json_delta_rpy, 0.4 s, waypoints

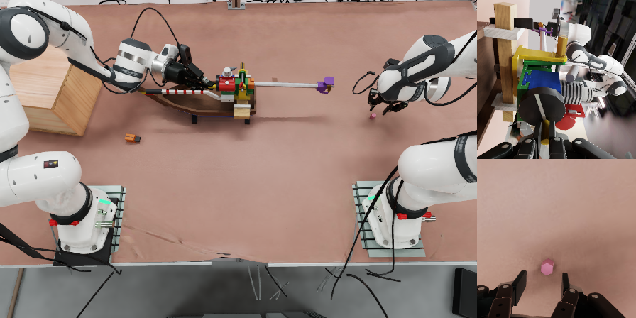R 356 -543 60, 0 0 -100, -41 -91 0, 46. L 401 97 172, -46 -88 9, 16 1 99, 13. Camera -225 8 1027, 37 -1 -93, -2 -100 0

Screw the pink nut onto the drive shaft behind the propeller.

{"right": {"position": {"x": 0.8, "y": -1.2, "z": -17.3}, "rotation": {"roll": 0.4, "pitch": 0.3, "yaw": -0.7}, "grip": 0.43}, "left": {"position": {"x": -1.9, "y": -1.1, "z": -0.1}, "rotation": {"roll": -0.2, "pitch": 0.2, "yaw": -0.3}, "grip": 0.00}}
